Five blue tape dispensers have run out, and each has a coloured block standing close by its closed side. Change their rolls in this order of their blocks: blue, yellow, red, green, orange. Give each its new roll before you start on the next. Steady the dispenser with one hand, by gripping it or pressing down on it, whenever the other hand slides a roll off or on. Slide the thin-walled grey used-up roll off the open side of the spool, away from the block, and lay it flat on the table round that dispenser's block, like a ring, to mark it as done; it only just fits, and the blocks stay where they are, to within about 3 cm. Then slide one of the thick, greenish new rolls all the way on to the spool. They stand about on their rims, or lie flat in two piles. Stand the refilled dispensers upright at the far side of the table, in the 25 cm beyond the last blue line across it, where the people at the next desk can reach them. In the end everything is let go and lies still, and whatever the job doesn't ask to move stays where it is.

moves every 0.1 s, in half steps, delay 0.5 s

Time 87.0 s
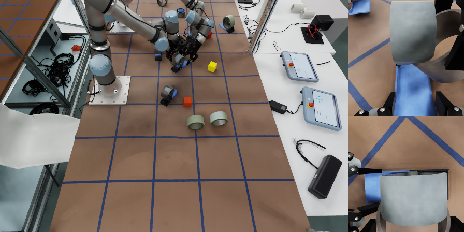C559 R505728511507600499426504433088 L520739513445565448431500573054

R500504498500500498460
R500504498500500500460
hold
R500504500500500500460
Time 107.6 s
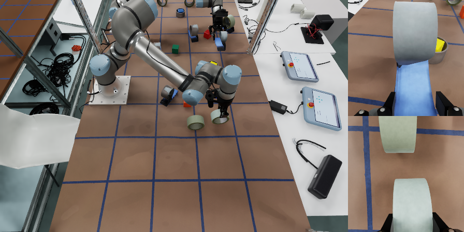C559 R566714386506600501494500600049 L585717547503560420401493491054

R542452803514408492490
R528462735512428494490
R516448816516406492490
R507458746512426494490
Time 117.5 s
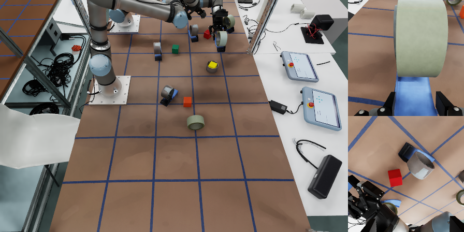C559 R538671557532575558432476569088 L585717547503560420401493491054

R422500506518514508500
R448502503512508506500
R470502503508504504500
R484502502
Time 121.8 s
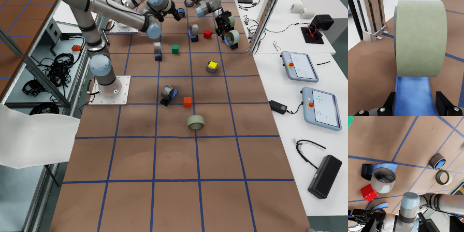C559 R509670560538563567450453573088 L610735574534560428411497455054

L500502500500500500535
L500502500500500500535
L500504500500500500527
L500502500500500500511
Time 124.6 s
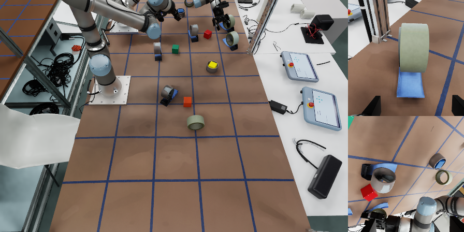C559 R509670560538563567450453573088 L605723586535560428411497455088

L500496502
hold
hold
hold
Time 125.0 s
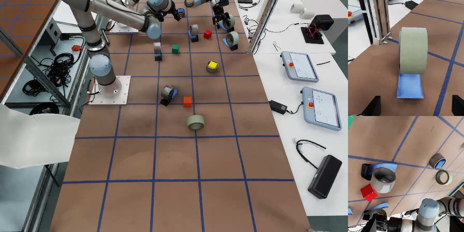C559 R509670560538563567450453573088 L604720587535560428411497455088

hold
L492502506
L473506525506504500500
L439510554510508500500
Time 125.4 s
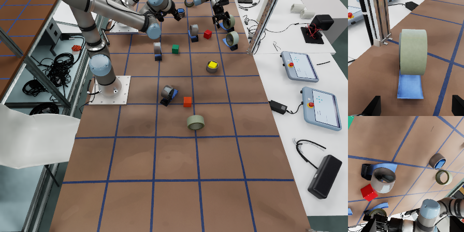C559 R509670560538563567450453573088 L604719587535560428411497455088

L396516583516512502500
L351522606520518501500
L307526617522522503500
L269528616522528503500
L312522587516522504500
L296522576514526504500
L290522560512526504500
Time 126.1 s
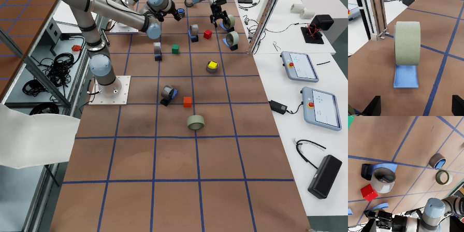C559 R509670560538563567450453573088 L598720593533562429410499457088

L281522550508528504500
L295520536506526504500
L335516522504520504500
L388510513502514502500
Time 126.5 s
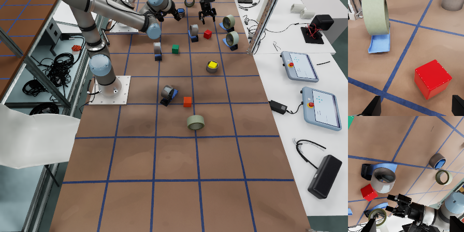C559 R509670560538563567450453573088 L574723606525569432406501466088

L432506506502508502500
L464504503
L482502502
L492502500
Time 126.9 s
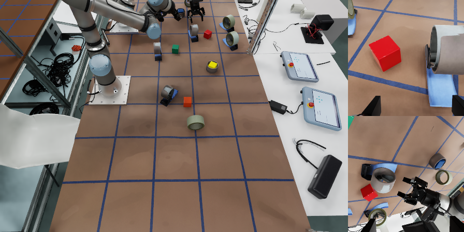C559 R509670560538563567450453573088 L550726613517572433403501476088

hold
hold
hold
hold
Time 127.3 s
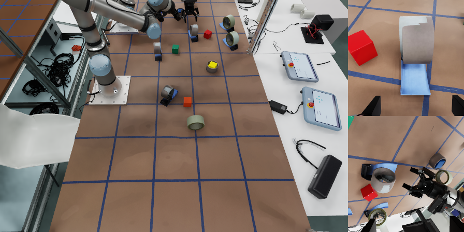C559 R509670560538563567450453573088 L539727614513573432402500481088

hold
L504508492
L506516486
L505524478
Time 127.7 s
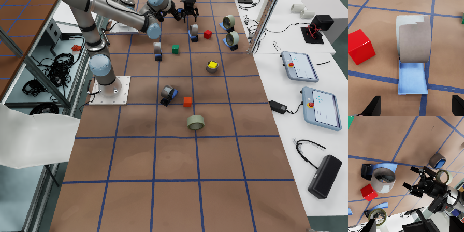C559 R509670560538563567450453573088 L539727614513573433402500481088

L507530474
L505532470
L507534468
L507534468
L507536468
L505534470
L505532470
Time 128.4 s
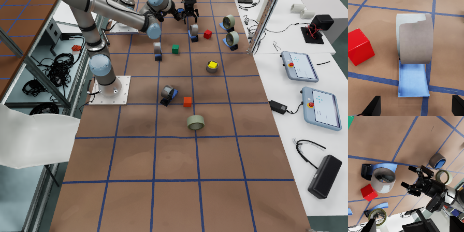C559 R509670560538563567450453573088 L539730611513573433402500481088

L505530472
L503528474
L503524476
L503522480
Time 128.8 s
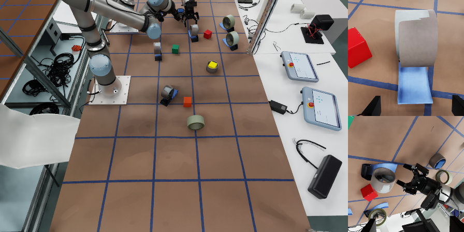C559 R509670560538563567450453573088 L540733608513573433402500481088

L504518484
L502514486
L502510490498500500460
L502508492498500500460
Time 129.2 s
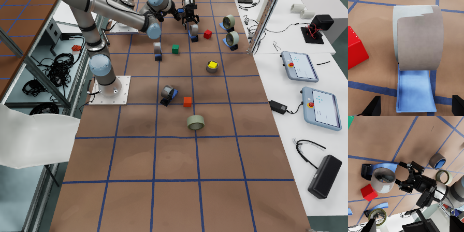C559 R509670560538563567450453573088 L541736605513573433402500481088

L500506494498500500460
L500506496
L500504496500500500460
L500504496500500500460
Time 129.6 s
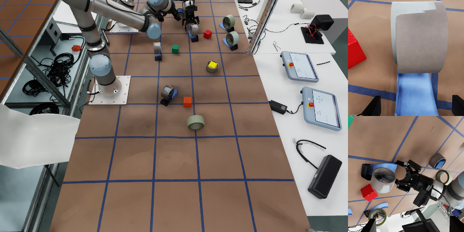C559 R509670560538563567450453573088 L541739603513573433402500481088

L500504498500500500460
L500502498500500500460
L500492500500500500460
L498482500
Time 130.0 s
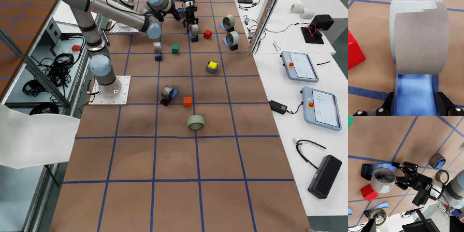C559 R509670560538563567450453573088 L541739602513572432402500481054

L498472500
L500464500
L500460500
L502458500
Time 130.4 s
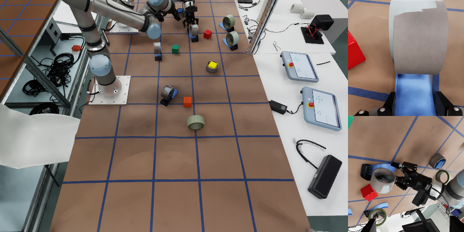C559 R509670560538563567450453573088 L541739602513573432402500481054

L502466502
L504474502
L502484502
L502490502
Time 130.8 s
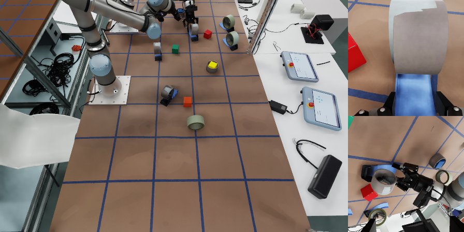C559 R509670560538563567450453573088 L541737602513573432402500481054

L502494502
L504496502
L504496502
L504498502
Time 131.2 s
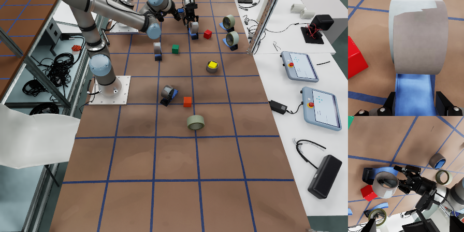C559 R509670560538563567450453573088 L541733602513572432402500481054

L502498500
hold
hold
hold
L496494496
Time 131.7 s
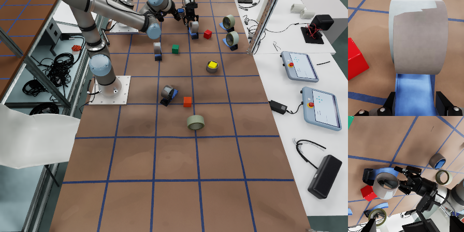C559 R509670560538563567450453573088 L541732602513573432402500481054

L488472486502494502490
L471442471504488504490
L451410453504478504490
L428382436506470506490
L406362423504462506490
L388352413502456504490
L372352409500452504490
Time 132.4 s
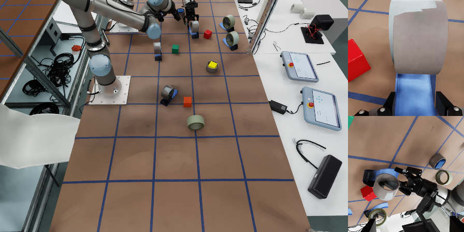C559 R509670560538563567450453573088 L541731602514573433402500480054

L362362412496450502490
L360378418494452500490
L368400428492456500490
L384422441492464500490
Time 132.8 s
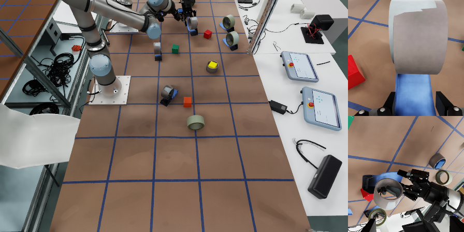C559 R509670560538563567450453573088 L534717595520574436405499469054

L411446456492472500490
L441468472494482500490
L466484483496490500490
L482494492
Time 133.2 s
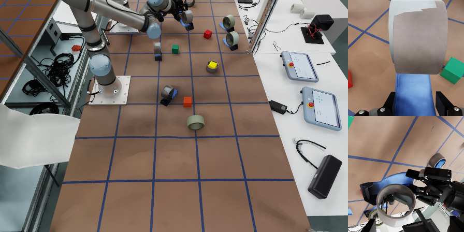C559 R509670560538563567450453573088 L518700584531574441413498451054

L490500496
L494502498
L496502498
L498502498
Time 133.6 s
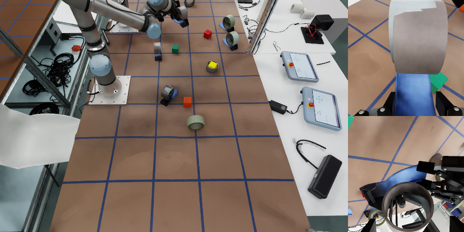C559 R509670560538563567450453573088 L507692579539572443420496440054

hold
hold
hold
hold
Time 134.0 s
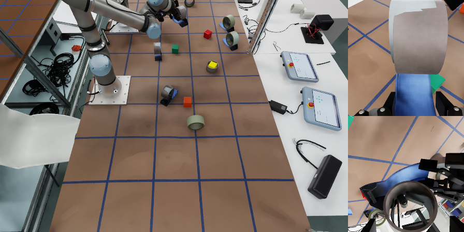C559 R509670560538563567450453573088 L506691578540572443421496439054

R504504504498502498500
R508510510
R512514516
R515518522
R517520524
R517522526
R515522526
R515524526
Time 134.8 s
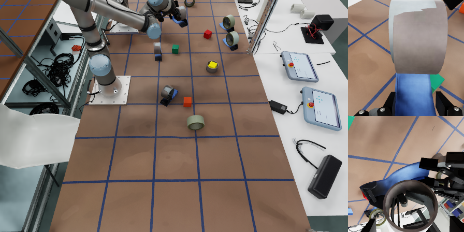C559 R509671561539563567450453573088 L505692578540572443421496439054

R515524526
R515524528
R515522526
R513520524
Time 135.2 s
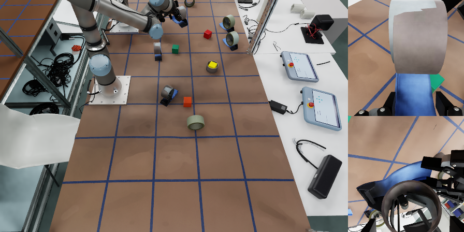C559 R511673563539563567450454573088 L505692578540572443421496439054

R511516520
R508512516
R506510512
R506506508
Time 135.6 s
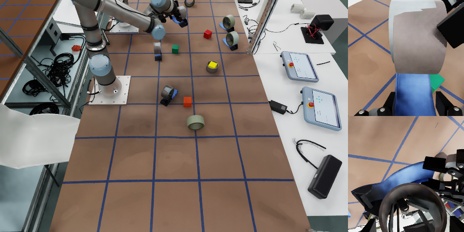C559 R513676566539563567450454573088 L505692578540572443421496439054

R504504506
R504504504
R502502504500500498460
R502502504500500498460
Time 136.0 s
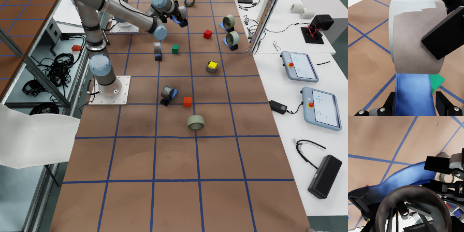C559 R514678568539563567450454573088 L505691578540572443421496439054

R502502504500500498460
R500502504
R500502502500500500460
R500502502500500500460
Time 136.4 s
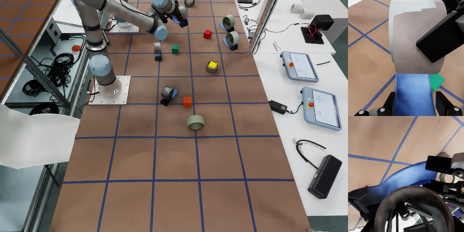C559 R515679569539563567450454573088 L505691578540572443421496439054

R500500502500500500460
R498500500500500500460
R490496494
R482492488
